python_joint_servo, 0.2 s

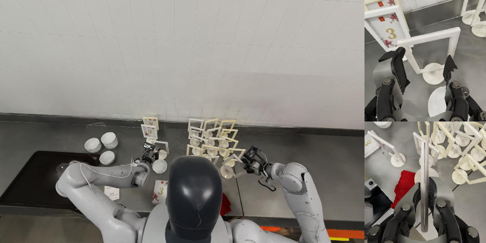R joints 18 15 27 -123 31 -19 75, 320 -306 386, 52 55 -65, 72 -69 0, 11. L joints 131 39 -109 -131 -32 40 38, 486 209 219, 94 -21 -28, -25 -96 -12, 51. Camera -60 35 1157, 65 -1 -76, 3 -100 3
right.servo_j([0.318, 0.258, 0.480, -2.147, 0.549, -0.335, 1.311])
right.gripper.move(0.011)
left.servo_j([2.288, 0.683, -1.906, -2.291, -0.551, 0.694, 0.670])
left.gripper.move(0.051)

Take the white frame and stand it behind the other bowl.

right.servo_j([0.360, 0.081, 0.584, -2.165, 0.537, -0.077, 1.300])
right.gripper.move(0.000)
left.servo_j([2.123, 0.718, -1.858, -2.332, -0.501, 0.672, 0.571])
left.gripper.move(0.052)
